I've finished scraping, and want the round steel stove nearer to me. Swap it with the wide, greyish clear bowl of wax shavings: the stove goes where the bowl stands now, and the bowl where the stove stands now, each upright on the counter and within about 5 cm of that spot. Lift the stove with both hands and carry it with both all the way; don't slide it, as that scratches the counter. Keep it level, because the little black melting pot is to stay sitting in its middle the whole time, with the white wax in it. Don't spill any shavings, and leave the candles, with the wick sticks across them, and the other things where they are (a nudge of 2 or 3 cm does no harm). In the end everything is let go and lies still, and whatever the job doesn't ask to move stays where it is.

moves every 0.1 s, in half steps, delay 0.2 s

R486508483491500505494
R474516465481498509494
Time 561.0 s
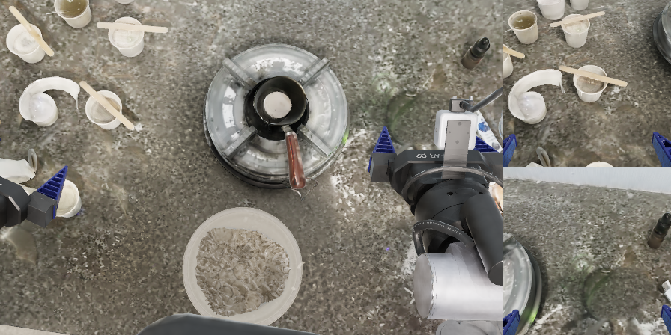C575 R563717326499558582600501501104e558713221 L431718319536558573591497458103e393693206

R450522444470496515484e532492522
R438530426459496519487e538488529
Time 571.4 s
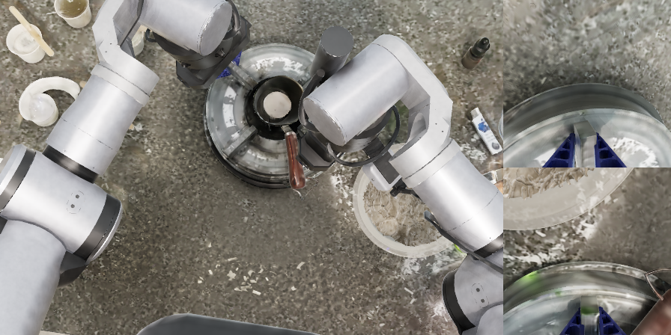C575 R531744325500600499429500429011e572677270 L497743359518597519567474570016e452675291

R500466504 L501466503
R498470504e516468509 L501470503
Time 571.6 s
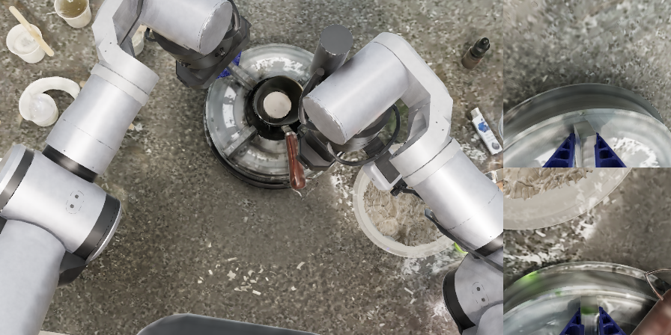C575 R531743324500600499429500429011e572676270 L497742359517597518567475570016e452674291

R498476504e518464510 L501476503
R500486504 L501486503e487492505
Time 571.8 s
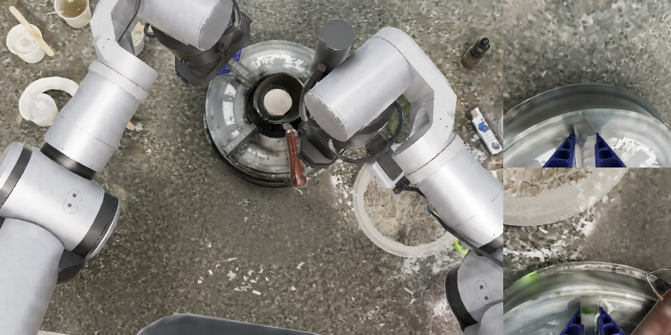C575 R531740324500600499429499429011e573675271 L497739359517597518567475570016e451674292

R498494504 L499492502e487494505
hold
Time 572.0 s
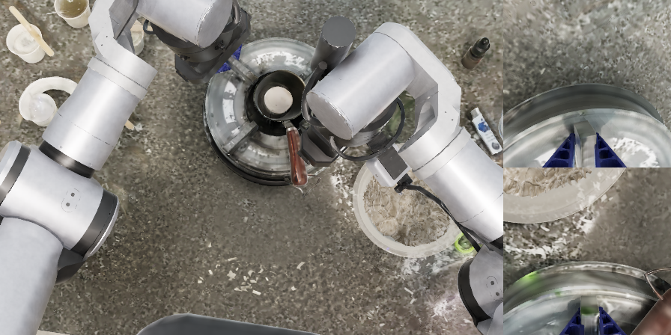C575 R531738325500600499429500429012e574672272 L497737359518597518567475570016e451673292

hold
hold
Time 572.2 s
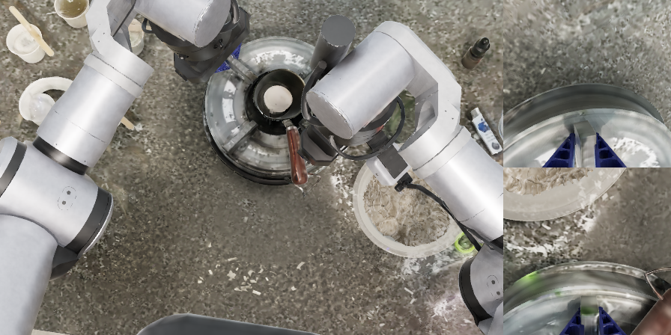C575 R531738325500600499429500429011e574671272 L497737359518597518567475570016e450672293

hold
R496498485 L497498486
R493498471500498500490 L494498469501498498490
R492502449499494502490 L488502443501496498490
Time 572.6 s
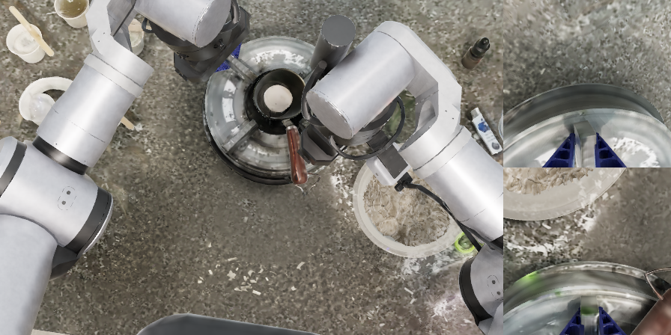C575 R531737324500600500429500429011e575671272 L496736359518597519567474570016e449673292

R489502434499492502490e539498480 L483502428500494500490
R484502419500492500490e542494479 L480502413500494500490
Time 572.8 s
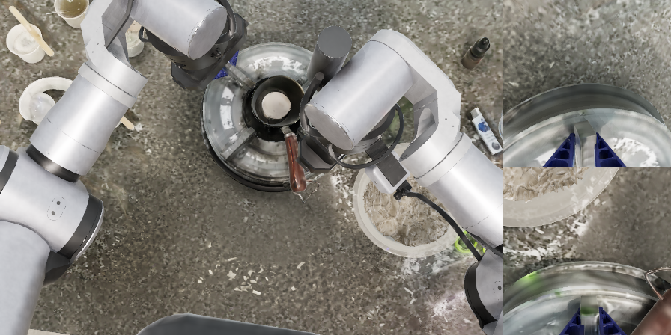C575 R530737321500600500430500429012e577672271 L495736354518597519565474571016e445678291

R484500415501490498490 L479500406503494499490e427544467
R483502408500490500490 L478500399503494499490e425534468
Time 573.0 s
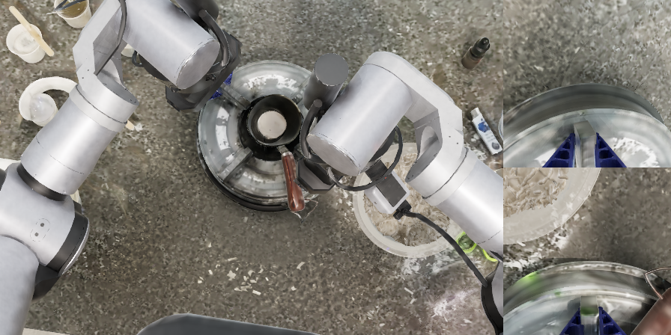C575 R529737313500600500431500427012e581672268 L493736346517597519563475573016e439684287

R481502407499490502490 L477500401502496501490
R483502408500490500490e526490485 L480502400500496500490
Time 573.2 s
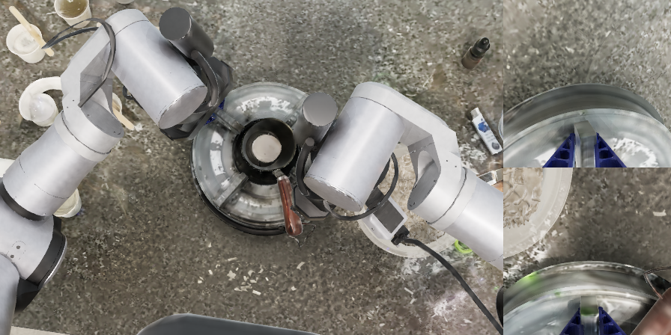C575 R527737304500600500434500425012e584672266 L491736336516597520560474575016e432689283

R484502410500490500490e524484491 L479500402500494500490
R486500411500488500490 L480500400501494498490e446512468
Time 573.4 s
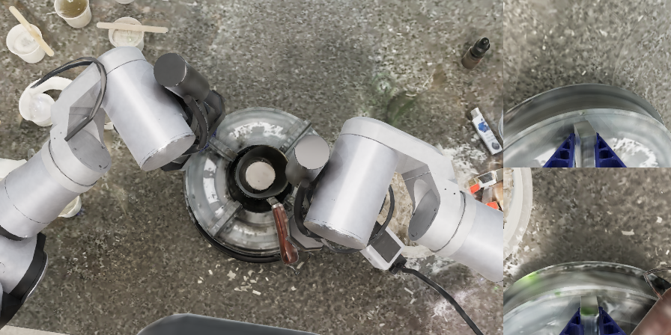C575 R525737295500600500436500423012e587673264 L488736325516597520559474577016e427693279

R484502410500490500490 L479500402501494498490e435494479
R485512424500492500490 L482510416
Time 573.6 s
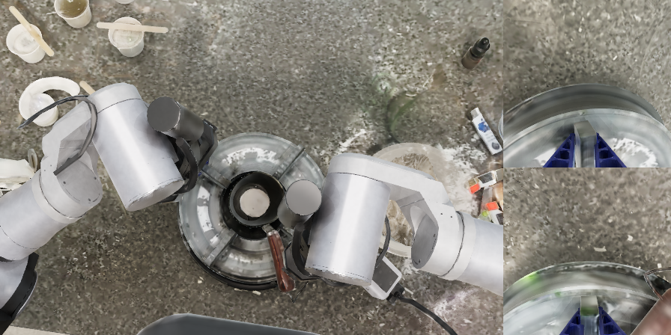C575 R524737286500600500438500421012e589671263 L485736315515597521556475579016e422695275

R487524438500492500490e503496499 L485520433502498501490
R493532465e504488502 L493530460
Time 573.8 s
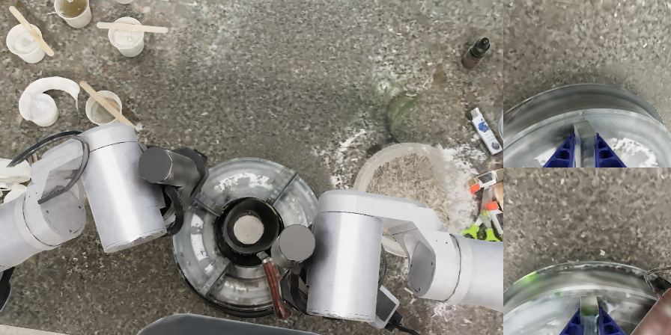C575 R522737277500600500441500420012e589672262 L483737306515597521554474580016e416695273

R501532487 L500532485e471482503
R501524498 L501524498e471468518
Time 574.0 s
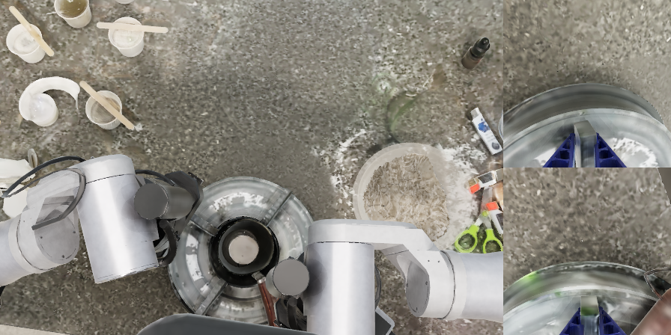C575 R521740272500600500442500418012e590672261 L482739300514597522554474580016e413696270

R498516499 L500514500
R498506499498500499519 L500506500500500500515
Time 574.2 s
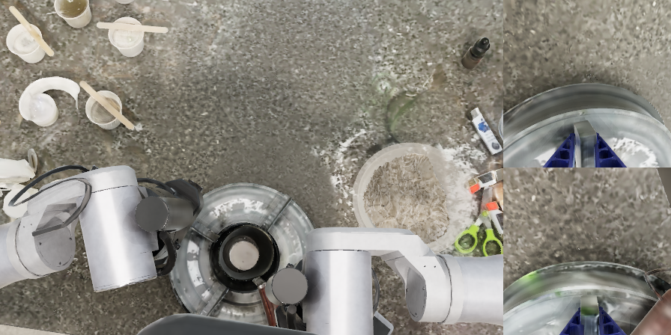C575 R521743271500600500443500418012e590672261 L482742299514596522553474581016e411695270

R498502499498500499519e501482509 L500500500500500500515e488474519
R498500499499500502514e503482508 L500500500500500500511e488474519
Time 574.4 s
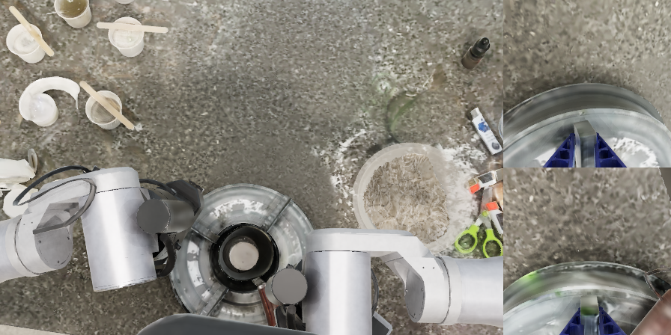C575 R521744271500600500443500418013e590673261 L482743299514596522554474580017e409693271

R504502500
R504502495
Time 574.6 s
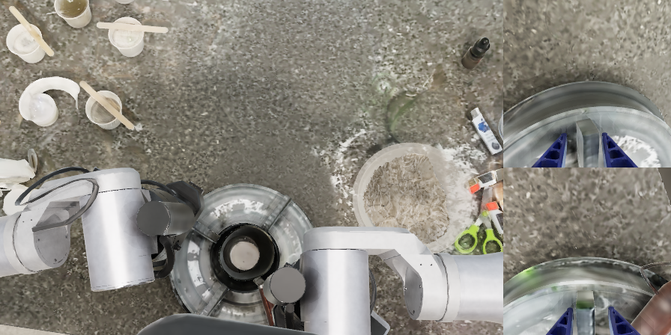C575 R521744271499600500443500418028e590671262 L482743298514597522553474580029e409691272

R502502494
R502504496
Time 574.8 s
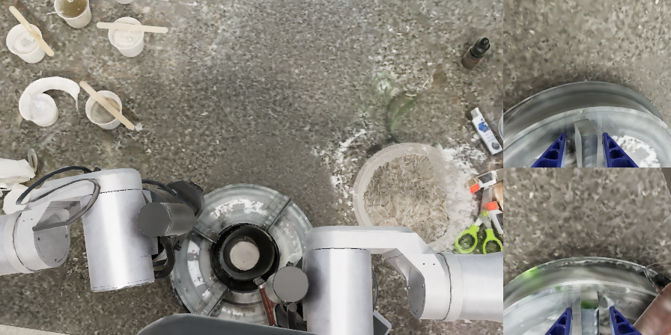C575 R521744271499600500443500418029e590670262 L482743299514596522554474580029e408691273

R502504496
hold
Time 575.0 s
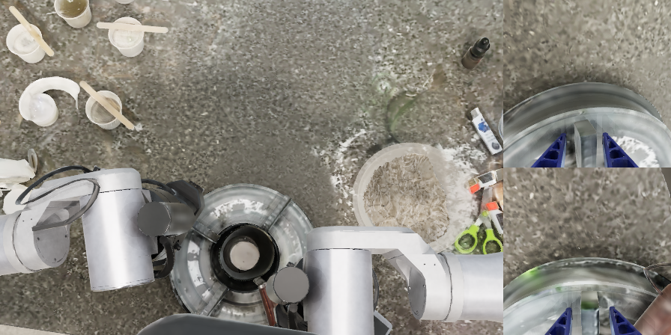C575 R521744271499600500443500418029e590670262 L482743299514596522554474580029e408691273

hold
hold
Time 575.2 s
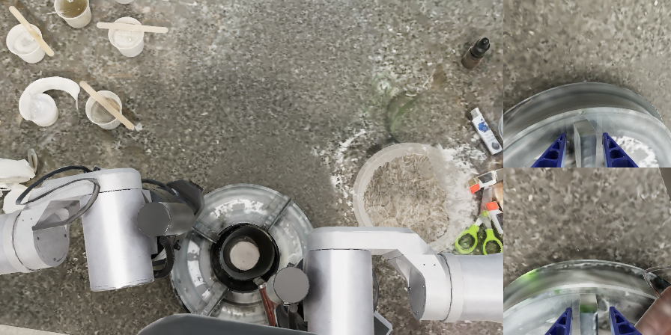C575 R521744271499600500443500418029e590671262 L482743299514596522554474580029e408690273

R500476500 L497490497
R500452500 L496478494
R534446517512480498500 L493458495e488462528
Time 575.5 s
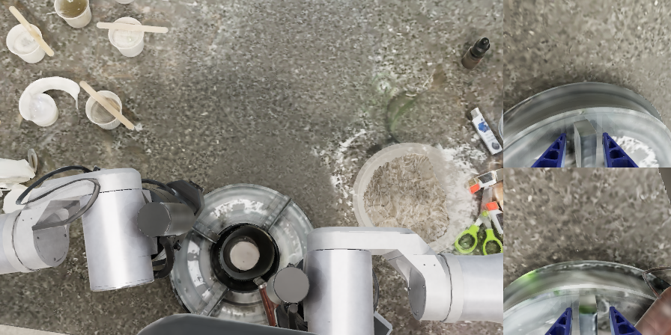C575 R521744270500600499443499418029e590670262 L482743298514597522554474580029e408690273

R572454524519462497500 L492444494e485448535
R599480527523450497505 L476438509503502499507
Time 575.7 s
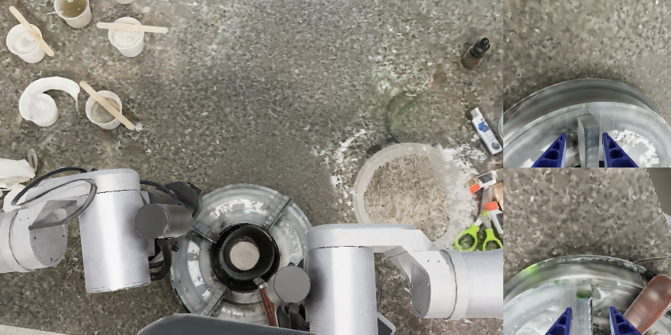C575 R523739271500600501446500416029e592667262 L481740297514597521553474581029e408688275

R613502531527442498506 L461438525503502499507
R622512524526442496506 L451442538502500501511e451428507
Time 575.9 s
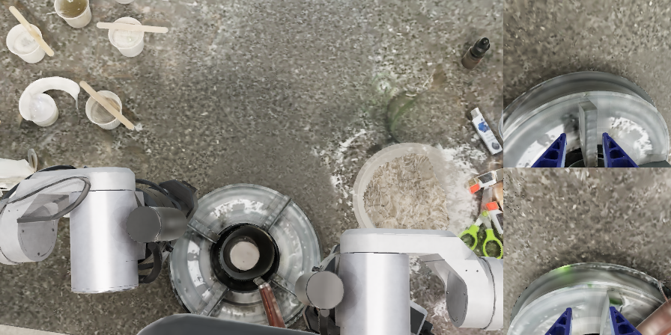C575 R531735274500600509461508408030e600660256 L479734297514597521553475581031e405683278

R623514522526444496500 L450446542502498501508e446420503
R621514523525444498505 L451452544503498499510
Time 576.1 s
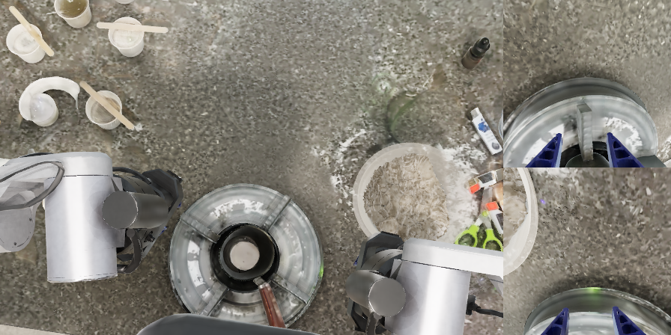C575 R543735278497598519484518403034e610652243 L475728299514597521554475580037e401677278

R623514527526446496500 L458458537503500499506
R602512520519460495500 L467468527502498501506
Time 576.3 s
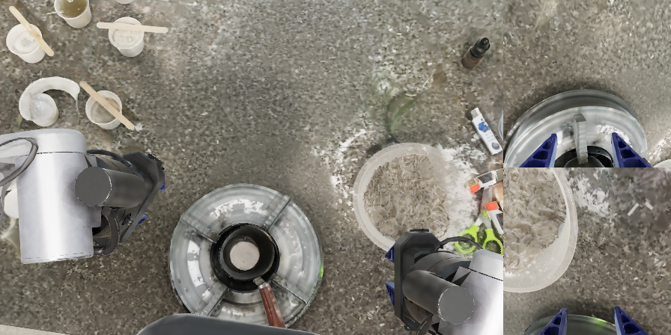C575 R555736281492596528507529404037e615642229 L469723303514597521554475580044e396669279

R581510515514472497500 L476476520e476456494
R542506509507488499500 L488488512e484464497
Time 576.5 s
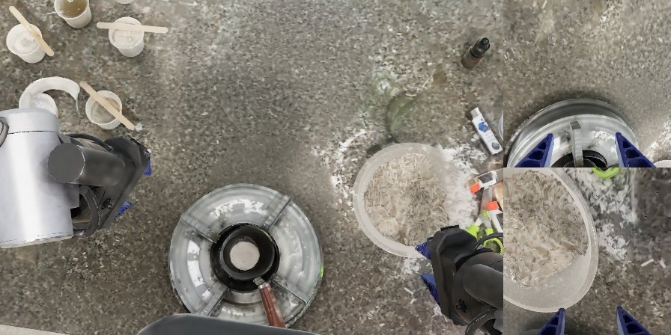C575 R567738283487593535526537411039e616634220 L465719307514597522554474580049e392665277

R518502503 L495498507
hold
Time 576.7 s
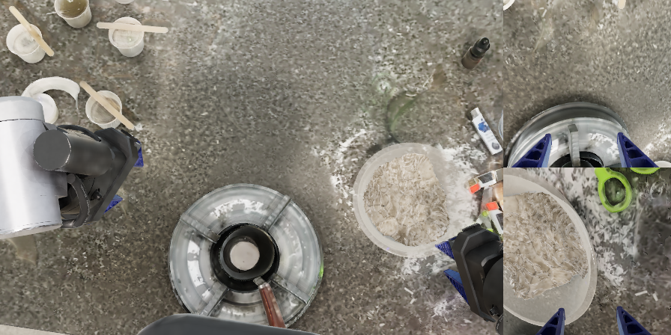C575 R573739285484591537534540415039e615631217 L463717308514597522553474580051e391662277

hold
hold
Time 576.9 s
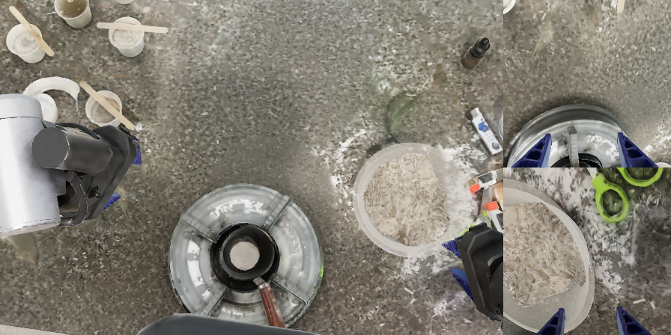C575 R574739285485591538534541415039e615630217 L463717309514597522553474580051e390660277

R497514503
R494528508
R494546515
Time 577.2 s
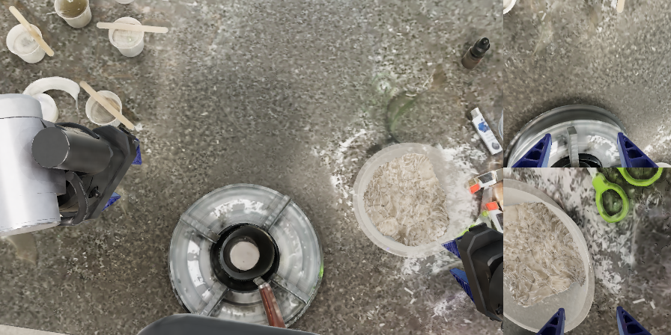C575 R574739285485591538534541415039e615631218 L463717309514597522553474580051e390660277

R493556521
R495548517
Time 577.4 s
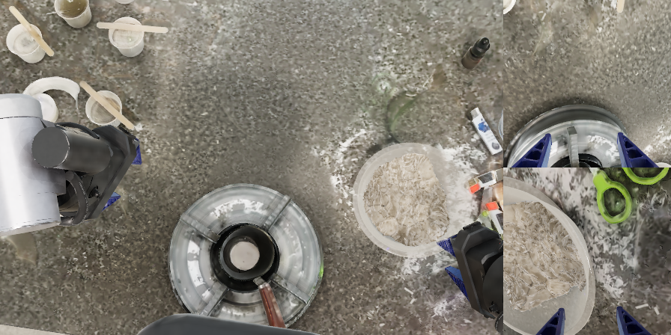C575 R573743287485591538534541415039e616635220 L463717309514597522553474580051e390660277

R497536512
R501522509
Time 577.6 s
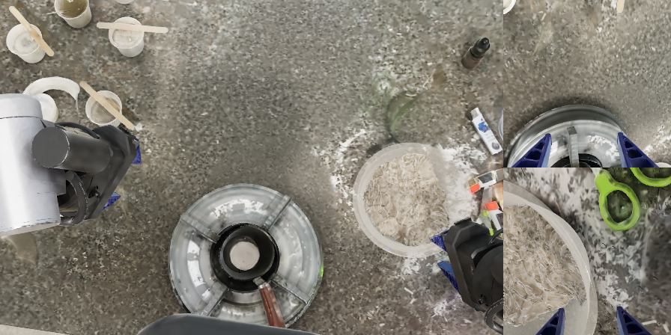C575 R572748289485591538534541415039e616640222 L463717309514597522553474580051e390660277

R501512503
R502504501500500500460
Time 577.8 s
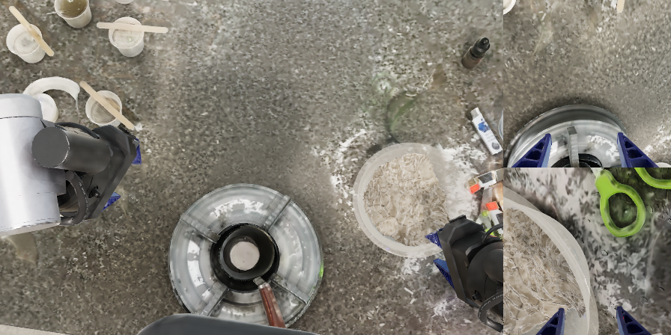C575 R572751290485591538534541415039e616642224 L463717309514597522553474580051e390660277

R500502500500500500460
R500500500500500500476
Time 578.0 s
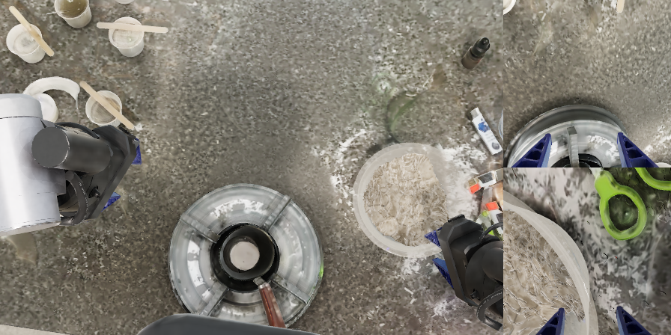C575 R572752290485591538534541415032e616644224 L463717309514597522553474580051e390660277

R500500500500500500495
hold
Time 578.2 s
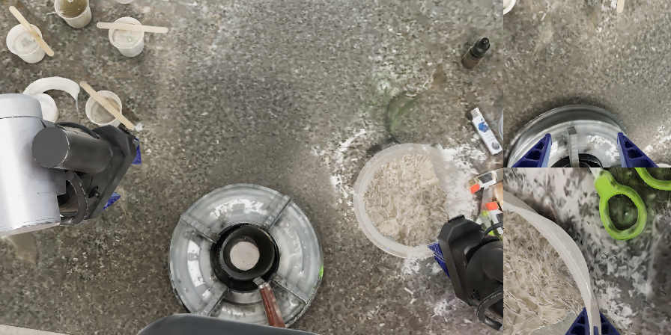C575 R572752290485591538534541415004e616644224 L463717309514597522553474580051e390660277

hold
hold
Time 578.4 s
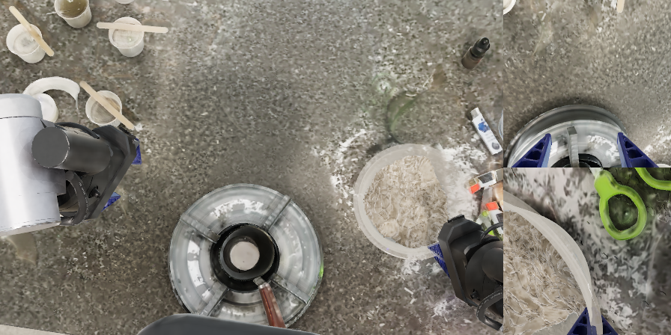C575 R572752290485591538534541415003e616644224 L463717309514597522553474580051e390660277

R500490500
R500480500
R500468504
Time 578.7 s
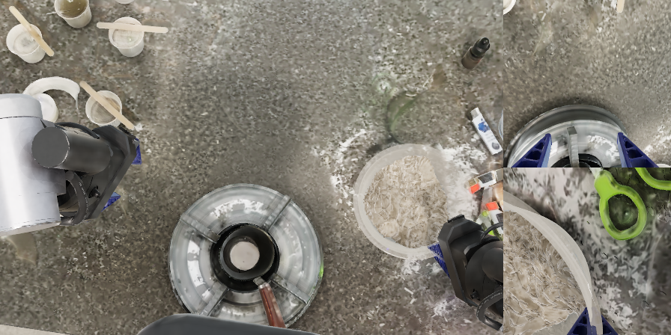C575 R572752290485591538534540415003e616643224 L463717309514597522553474580051e390660277

R499460506
R499464506
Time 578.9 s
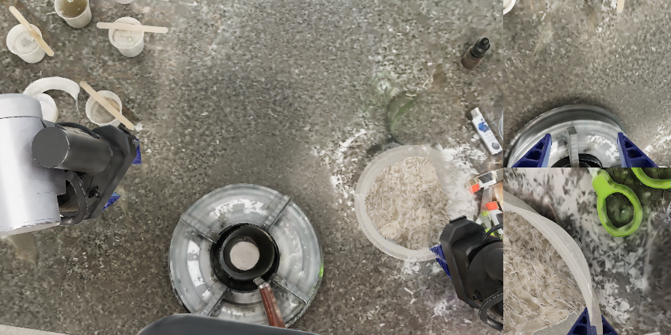C575 R572750289485592537534540415003e616642224 L463717309514597522553474580051e390660277

R498470506
R498482504
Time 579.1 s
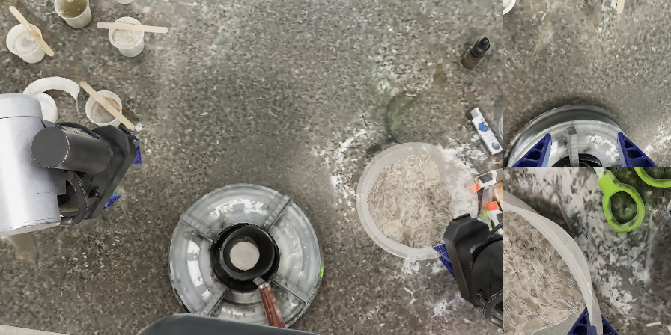C575 R572747289485592537534540415003e616639223 L463717309514597522553474580051e390660277

R498492506
R498496504
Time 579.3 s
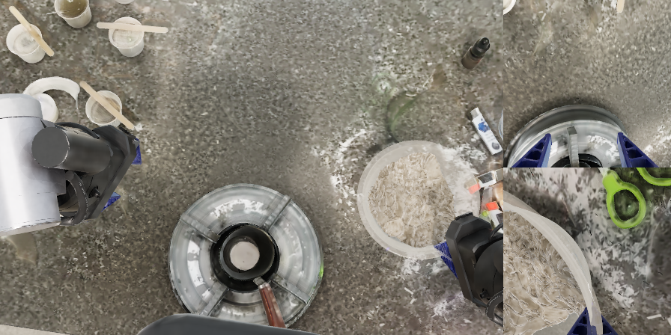C575 R572744289485592537534540415003e616638222 L463717309514597522553474580051e390660277

R498496504
R498496506
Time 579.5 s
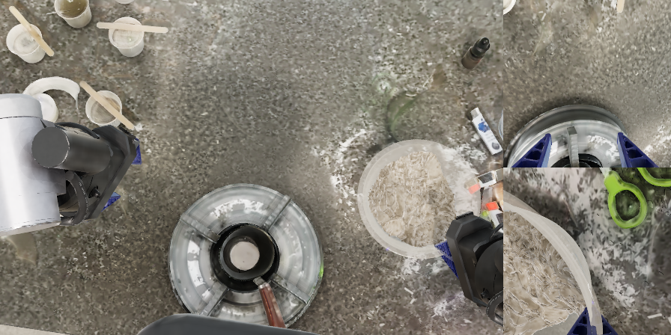C575 R572744290485592537534540415003e616637222 L463717309514597522553474580051e390660277

R498496506
R498498504
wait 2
